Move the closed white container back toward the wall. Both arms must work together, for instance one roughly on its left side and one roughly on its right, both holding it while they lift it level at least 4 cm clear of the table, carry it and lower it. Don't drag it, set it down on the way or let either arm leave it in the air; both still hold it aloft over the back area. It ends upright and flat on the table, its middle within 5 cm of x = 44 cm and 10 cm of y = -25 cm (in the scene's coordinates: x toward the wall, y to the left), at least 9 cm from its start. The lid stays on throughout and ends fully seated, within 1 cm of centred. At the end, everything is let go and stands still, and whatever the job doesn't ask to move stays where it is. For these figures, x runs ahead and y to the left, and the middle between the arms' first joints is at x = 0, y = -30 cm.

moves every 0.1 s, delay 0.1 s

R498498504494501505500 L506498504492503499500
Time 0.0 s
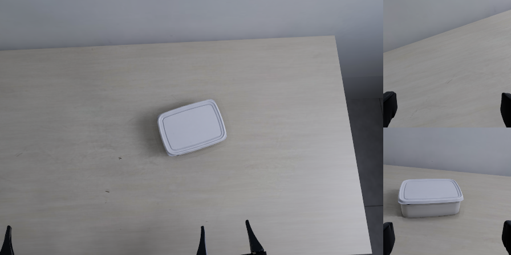C577 R520694238489517598599493512100 L377699232499529596594533492100

R496497508487502509500 L511496507485506499500
R493493518479504516486 L522491519476512497489
R490490526474507521486 L531489528469516495489
R490492536471511525472 L544492541468522494480
R491495542470514526478 L554495548469527493485
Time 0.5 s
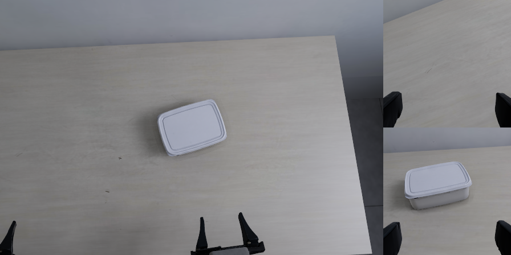C577 R517692244488539591599513508081 L383696238511556582592525471086

R495500548470518527467 L564500551474529493481
R499502551472521527475 L570503551479529493487
R505506554474523527467 L572508548484527494485
R509508556475524528478 L573510546486525494491
R512511558476523529479 L575513543489524494492
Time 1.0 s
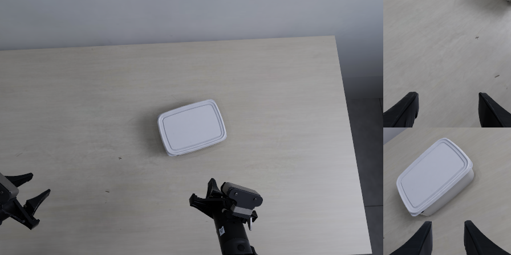C577 R516692264490569571585544470025 L408697259542577548574501433056

R513515560477522530487 L576514541491522494495
R515517560479521532494 L577516538494521494500
R517520561480520534500 L577517536495520494500
R517525560481518536500 L577519534497518493500
R516528559483517537500 L578520532498518493500
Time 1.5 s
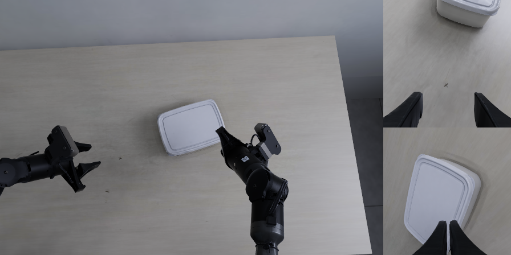C577 R524701293473582550541557429004 L441705280559577523549489413050

R513530552486515535500 L572519527499516493500
R510530546488513533500 L566517523500514493500
R506525535491509527500 L552513517501510493500
R503520527493506523500 L542510512501508494500
R500513518495504516500 L530506507501506495500
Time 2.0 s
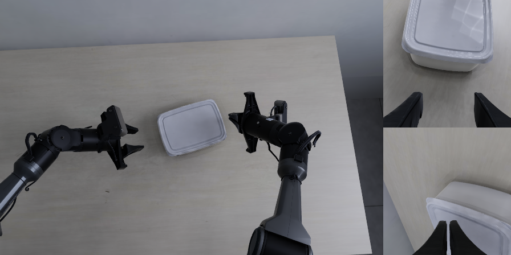C577 R529713311451575544505553415004 L463713291568572514533487407050

R500508512497503512500 L522503504500505496500
R499504507499501508500 L515501501500503497500
R500501504499501505500 L510499499500502498500
R500499502500500503500 L508499498
L506498498
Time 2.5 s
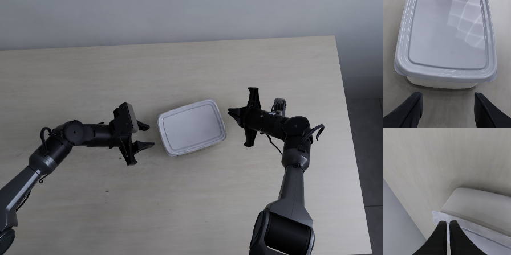C577 R529717316444571543496550413004 L469715293570570512529487405050

L505498498
L505498498
L505498498
L505498498
L505498498
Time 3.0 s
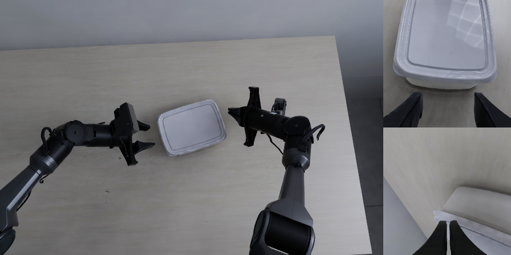C577 R529717316443570543495550413004 L469715293570570512529487405050

L505498498
L505498498
L505498498
L504498499
L503499499
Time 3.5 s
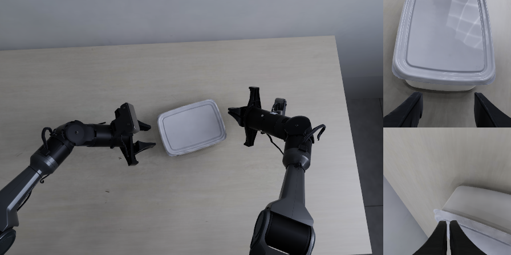C577 R529717316443570543495550413004 L470715293571570512529487405050

hold
hold
hold
R499511500499499501500 L501511499
R499522500497498502500 L501522500
R497534499496497503500 L503535502
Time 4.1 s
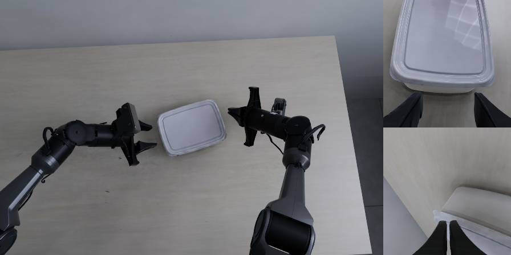C577 R529718316442570543496549413004 L471716293572569511528486405050

R495541498496496504500 L504544502
R496530499498497503500 L502536502
R492522498 L505526503
R488515497 L509519505
R485511496 L513512507
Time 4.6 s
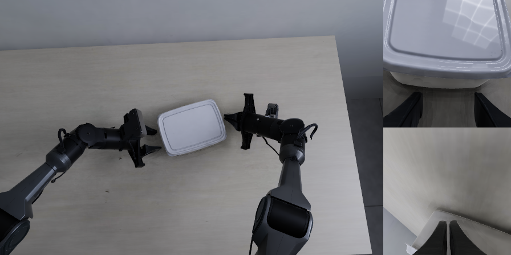C577 R527731315438568538497546411004 L473730293572569509527485405050

R484509495 L514505508
R480505493499498500500 L513498505501499499500
R477501492498496501500 L511494503
R474498490497494502500 L511493501502500499500
R466498486496492504500 L515490499503500498500
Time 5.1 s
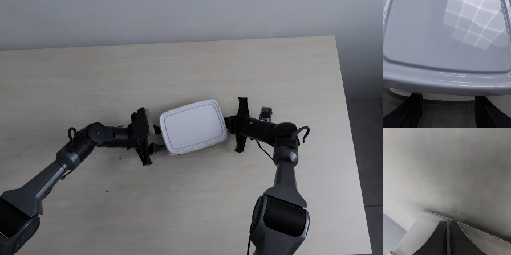C577 R523734314438569537497545411004 L477731294572569510527485405050

R462498483495490506500 L517489497504501497500
R457498480494489507500 L519487496504501496500
R458493481495489507500 L520477496504501496500
R458487482496489507500 L520468497504500496500
R459476482495489507500 L519458496504500495500
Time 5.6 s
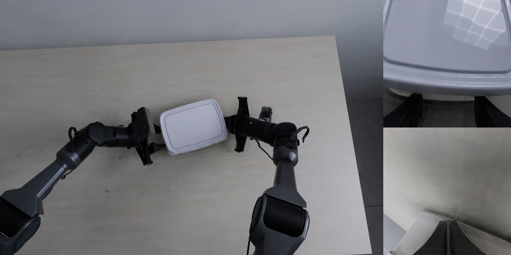C577 R523734314438569538497546411004 L477731295572569510527486405050

R459466482495489507500 L519448495504500495500
R458458481495489507500 L518442495504501495500
R459455480495488506500 L517441494504501495500
R459461480495487506500 L517448494504501496500
R458468480495487507500 L517455493504501496500
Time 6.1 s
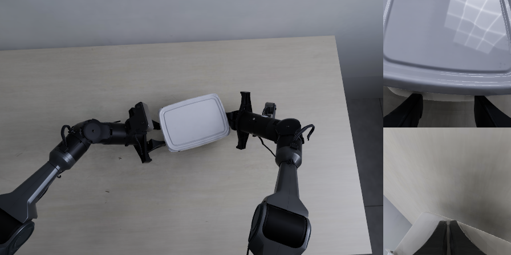C577 R524722315439569539496547412004 L478718295572568511528486405050

R458479480495488507500 L516466494504501496500
R459486480495488507500 L517474494504501496500
R459490480495488506500 L517478494504501496500
R459491480495488506500 L517479494503501496500
R459491480495488506500 L517479494503501496500
R459491481495488507500 L517479494504501496500
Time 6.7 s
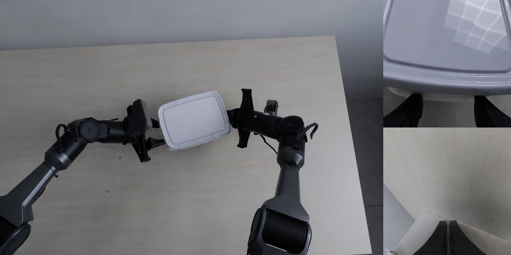C577 R523719315439569539496547412004 L478715295572569511528486405050

R459492481495488507500 L517480494504501496500
R459492481495488507500 L517480494504501496500
R451491479495488507500 L509481494504501496500
R443490478495488507500 L501483493504502496500
R430490477495488506500 L488485493504502496500
R421490477495488506500 L478486494503501496500
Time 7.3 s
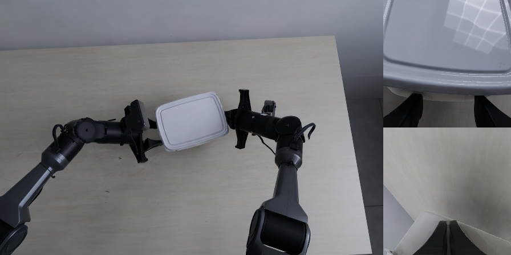C577 R519719313439570538498546411004 L474714294572569510527486405050

R430490479495489507500 L488485494503501496500
R442490479495490508500 L500484495503501496500
R438490477495490508500 L496485494503501496500
R427490475495490508500 L485486492502501497500
R432490476495490508500 L490486493502501497500
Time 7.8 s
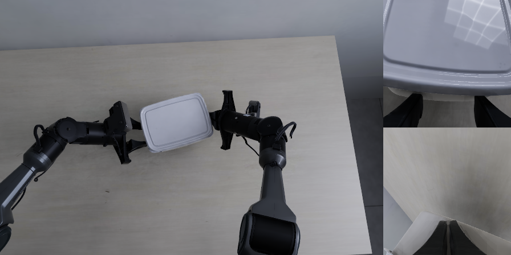C577 R508719313439570538498546411004 L462715293572569511527486405050

R434489476496490507500 L492485494503501497500
R430489475495489507500 L488486493502502496500
R422489473495489507500 L479487492502502496500
R431489474495489508500 L488487494502501496500
R435489473495490508500 L492487494502502496500
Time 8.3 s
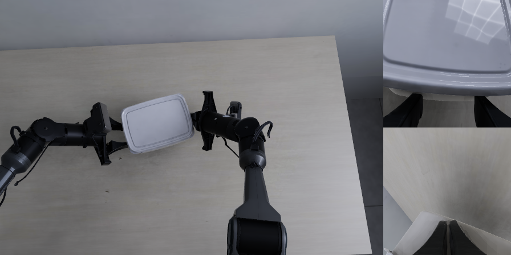C577 R497719312439570538499546411004 L451715293571569511527487405050

R431488472495490507500 L489487493502502496500
R422488470496490507500 L479488492501502497500
R431488471496489507500 L488488493501502497500
R435488471495489507500 L492488493501502496500
R431488470495489507500 L489489492501502497500
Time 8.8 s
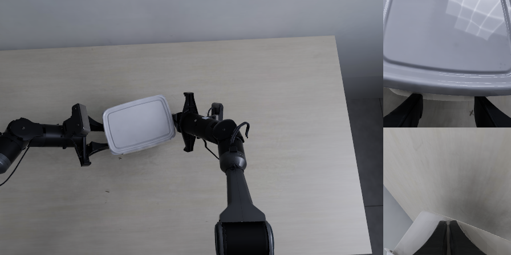C577 R485718311440570538498547412004 L439715292571569511527487405050

R422488468495489507500 L479490492501502497500
R431487469496489507500 L488489493501502497500
R443487470496489507500 L500488494501502497500
R445489470496489507500 L503491493501502497500
R440491469496489507500 L498493493501502496500
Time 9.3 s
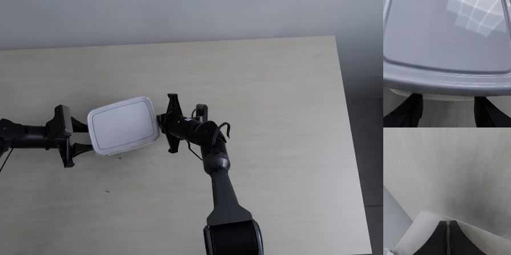C577 R475718311439570539498547412004 L429715291571569511527487405050

R439498469496489507500 L498501493501502496500
R443506469495488507500 L502506494501502496500
R451517470495488507500 L510514495500502496500
R456526470495488506500 L516522495500503496500
R458525470496488506500 L518522495500503496500
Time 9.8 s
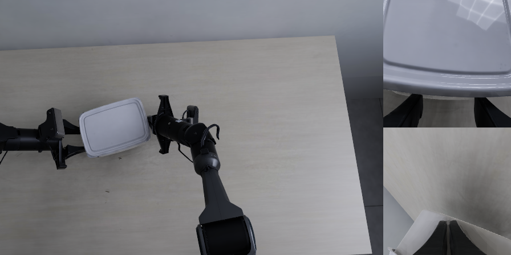C577 R468722310438568539496547412004 L422721291571570511527487405050

R458521471496488506500 L519519496500503496500
R458515471496488506500 L519513495500503496500
R459512470496488506500 L518511495500503496500
R468508476497490504500 L513507495500502497500
R477504482498493503500 L508504495500501498500
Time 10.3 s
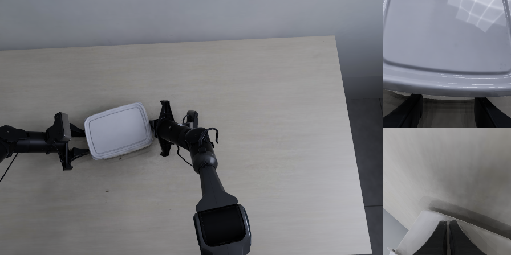C577 R468733310439569539496547412004 L422731291571569510527487405050

R489500490499497502500 L500502496499500500500
R500499498500500500500 L494502496498499501500
R505497499 L488501494
R511496500 L482500491
R516486500 L476489489
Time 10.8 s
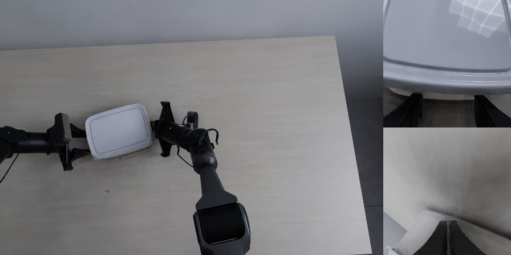C577 R469733310438569539496546411004 L421732290571569511527486405050

R521476500 L472477489
R523467501500499500540 L471468489500500501540
R523462501500499500540 L472466488499500500540
R519468500500499500540 L477473488499500501535
R514476499500500499540 L481480489499499501515
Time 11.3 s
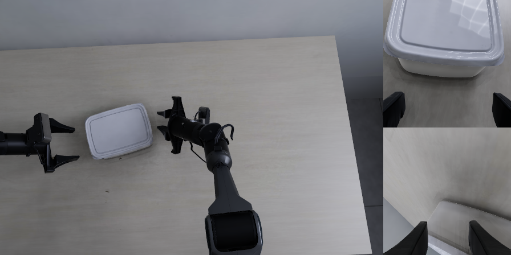C577 R477724311438568538496546411045 L412722289571569512527488405089

R508486498500500499540 L488489491499499502505
R503492498500499499531 L493496493
R501494498500499499515 L495499494
R500495498500499499505 L496500494
R500496499 L496500495
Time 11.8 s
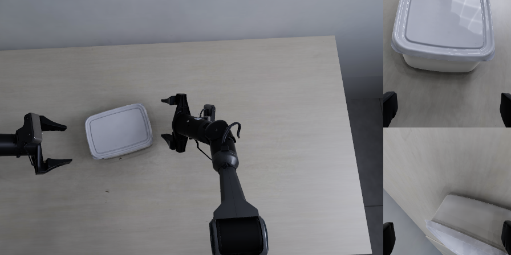C577 R480721311438569538496545411099 L409718288570570512528489405099

R500495499 L496500495
R500495499 L496499495
R500496499 L496499495
R500496499 L496500495
R500496499 L496500495
R500496499 L496499495
R500496499 L496499495
R500496499 L496499495
R500497499 L496499495
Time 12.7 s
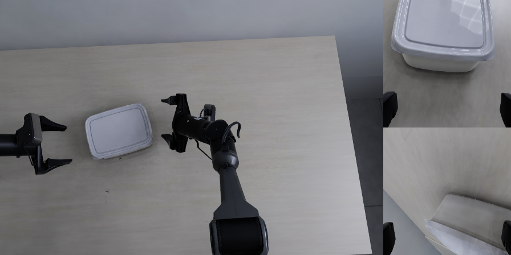C577 R480720311438569537497545411099 L409718288570570512528489405099

R500498500 L496499495
L497500496
L498500497
hold
hold
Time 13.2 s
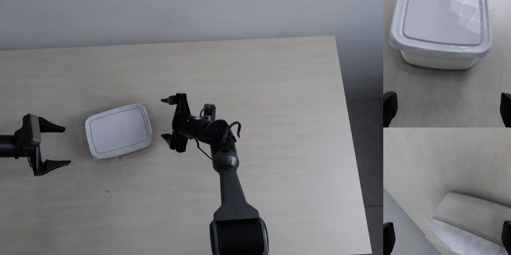C577 R480720311438569537497546411099 L409718286570570512528488405099

hold
hold
hold
hold
hold
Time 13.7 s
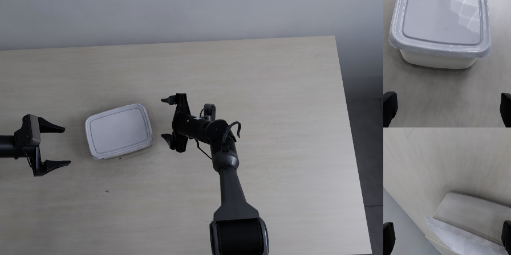C577 R480720311438569537497546411099 L408718286570571512528488405099

hold
hold
hold
hold
hold
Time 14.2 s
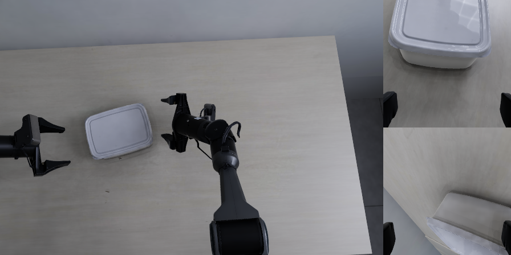C577 R480719311438569537497546411099 L408718286570571512528488405099

hold
hold
hold
hold
hold
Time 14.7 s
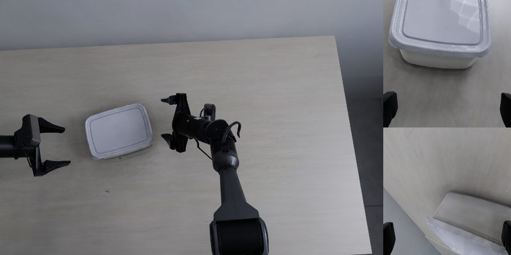C577 R480719311438569537497546411099 L408718286570571512528488405099

done
